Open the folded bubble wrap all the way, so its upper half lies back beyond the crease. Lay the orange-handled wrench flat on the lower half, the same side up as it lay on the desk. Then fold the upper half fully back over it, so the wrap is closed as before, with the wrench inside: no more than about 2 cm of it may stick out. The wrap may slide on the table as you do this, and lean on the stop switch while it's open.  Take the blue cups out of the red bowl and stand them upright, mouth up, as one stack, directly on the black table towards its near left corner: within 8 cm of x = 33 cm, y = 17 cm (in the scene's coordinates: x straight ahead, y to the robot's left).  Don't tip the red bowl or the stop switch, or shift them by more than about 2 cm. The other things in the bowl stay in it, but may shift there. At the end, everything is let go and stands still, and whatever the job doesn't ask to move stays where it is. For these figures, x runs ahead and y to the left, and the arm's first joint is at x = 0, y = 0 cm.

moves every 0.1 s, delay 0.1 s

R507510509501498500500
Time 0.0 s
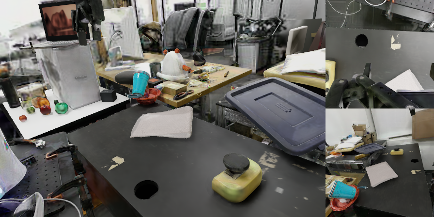C526 R444520401500596473429519568087e348441350

R514519519502496501500
R520527527502494501500
R523532532503493502500
R524534535503492502500
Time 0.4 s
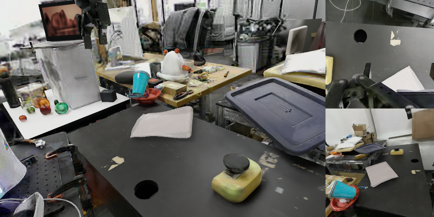C526 R448524405501597475428518567087e351440352

R525533535503492502500
R525531536503492502500
R526529537503492502500
R526528537503492502500
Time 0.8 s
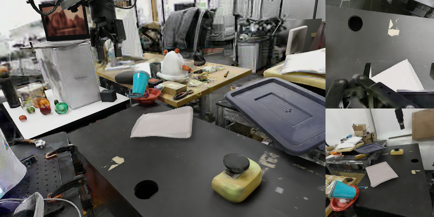C526 R454535413502597477423516562087e361438358

R527528538504492502500
R527529538504492502500
R527529537504492502500
R527529538503492502500
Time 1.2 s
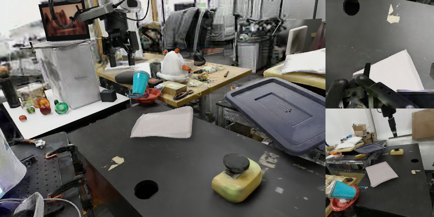C526 R461544422502598480419514557087e372437365

R527529538503492502500
R527529539503492502500
R528530539504492502500
R528530538504492502500
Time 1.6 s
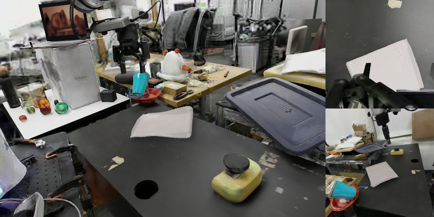C526 R468553431502598483415511552087e382439372

R528530538504492502500
R528530538504492501500
R528530539504492501500
R527530539503492501500
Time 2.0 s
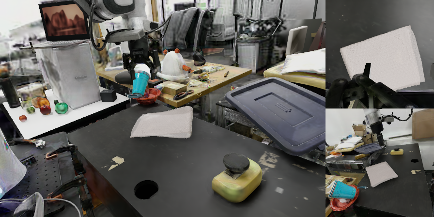C526 R475563440502599486412509546087e393442379

R528530539503492502500
R529531539503492501500
R530531539504492501500
R530531539504492501500
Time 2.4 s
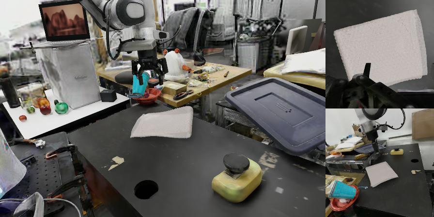C526 R481572449502599489409506541087e403448386

R530531539504492501500
R530531539504492501500
R530531539504492501500
R530532539504492501500
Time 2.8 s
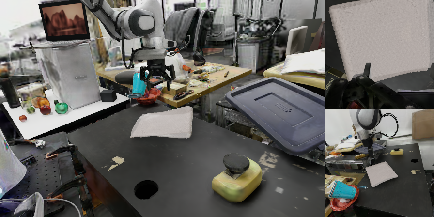C526 R488581458501600492406504535087e412456393

R530531539504492501500
R530532539504492501500
R531531540504492501500
R530530538504492500500
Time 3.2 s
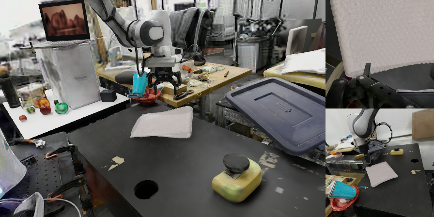C526 R495591467501600495404502528087e420465398

R524522531503493500500
R521519527503494500500
R519515524502495500500
R517512521502495500500
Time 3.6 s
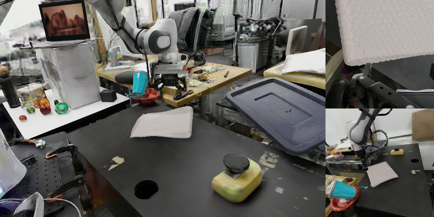C526 R500598475500600497403501523087e426475403

R515510519501496500500
R513508516501496500500
R511507514501496501500
R509505512500496501500
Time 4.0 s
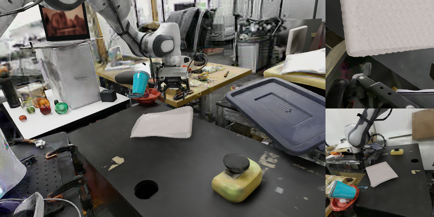C526 R504602479501600499402501521087e428481405

R508504511500497501500
R507504510500497501500
R506504509500497501500
R505502507
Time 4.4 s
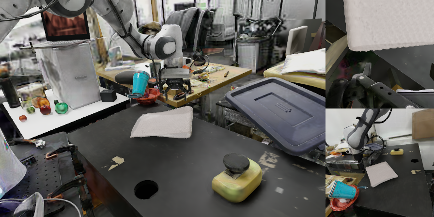C526 R506604481501600500402501519087e430484406

R503500506
R502498504
R501497504
R501497503
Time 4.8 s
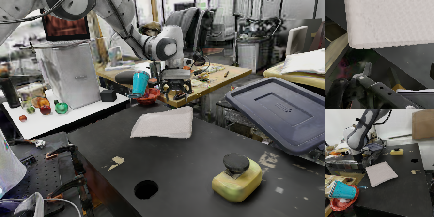C526 R506605482501600501402500519087e430486406

R501497503
R501498502
R501499502
hold
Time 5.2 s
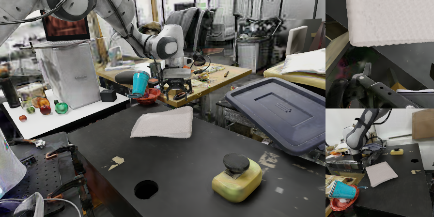C526 R507604483500600500401500517087e430486407

hold
hold
hold
hold
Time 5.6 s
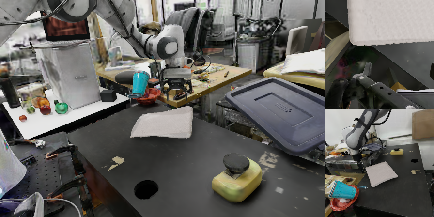C526 R507605483500600500401500517087e431487407

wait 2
R499509500
R498519501
R498526501
R500530502
R503528502
R505525501
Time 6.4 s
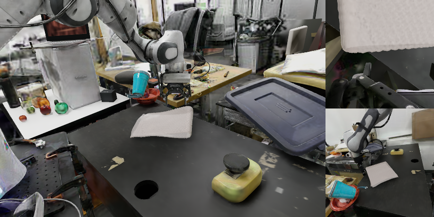C526 R505611482498600499401498517087e431490408

R505519497
R505515493501500497500
R506510486501501497500
R505507480501501497500
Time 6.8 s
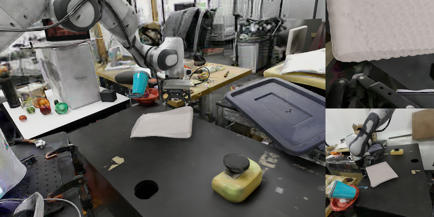C526 R504617481497600499401497517087e432493408

R504504474501503497500
R503502470501505497500
R502498465500507498500
R499495462500509498500
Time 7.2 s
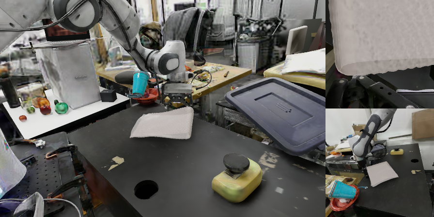C526 R506620476498600500402498519087e433493406

R497493459500510498500
R495491458501512498500
R493491455501513498500
R491491454501514499500
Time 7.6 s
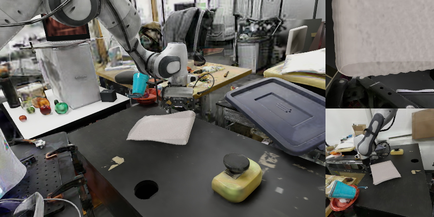C526 R508621467499600499403499526087e434489403

R489491452501514499500
R487491452501515499500
R485491452501515498500
R484490452501515498500
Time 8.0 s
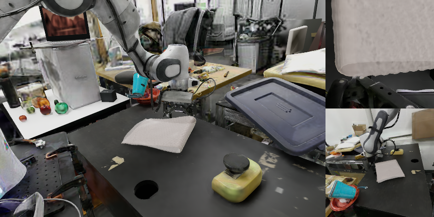C526 R507621454498600499407499536087e434483398

R483490454501514498500
R482490456501514498500
R489482478500511497500
R496473501499508495500
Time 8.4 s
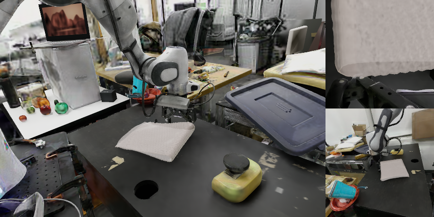C526 R505621443498600499411499546087e433478395

R499468512496510490493
R500467513493513485492
R500470507490516482488
R499473502489517481494
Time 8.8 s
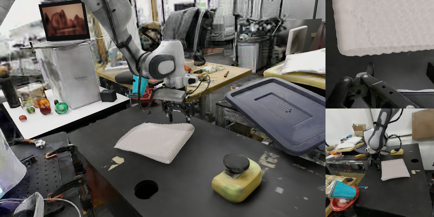C526 R507614446506600495416508553079e428474398

R500477496489518481489
R502480493488518481494
R503483489487518481489
R503485488486518482495
